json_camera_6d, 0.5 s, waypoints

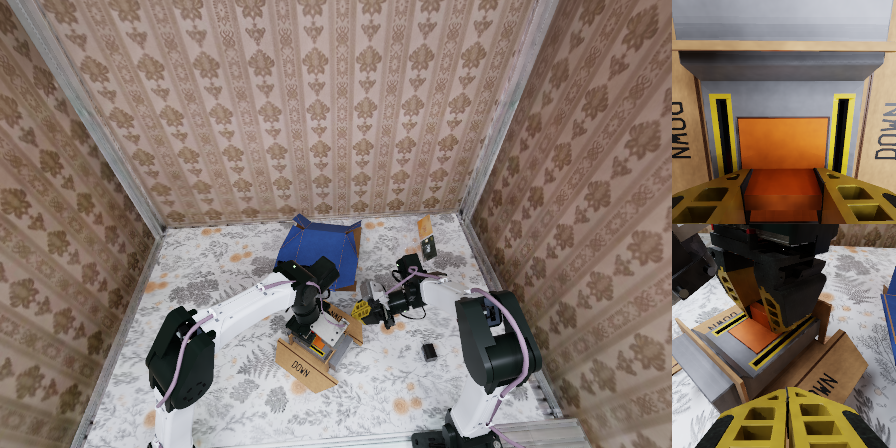R 55 236 828, -92 34 19, -14 -74 66, 0. L -55 280 823, 14 70 70, -56 64 -53, 35. Camera 896, -1 -67 -74
{"right": {"position": [0.055, 0.236, 0.828], "rotation": [-0.364, -0.579, -0.730, -0.136, -0.742, 0.656], "gripper": 0.000}, "left": {"position": [-0.055, 0.280, 0.823], "rotation": [0.817, 0.316, -0.483, -0.559, 0.637, -0.530], "gripper": 0.035}}

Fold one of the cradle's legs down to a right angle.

{"right": {"position": [0.042, 0.241, 0.832], "rotation": [-0.273, -0.602, -0.751, -0.246, -0.711, 0.659], "gripper": 0.000}, "left": {"position": [-0.057, 0.272, 0.807], "rotation": [0.694, 0.396, -0.601, -0.706, 0.535, -0.463], "gripper": 0.000}}
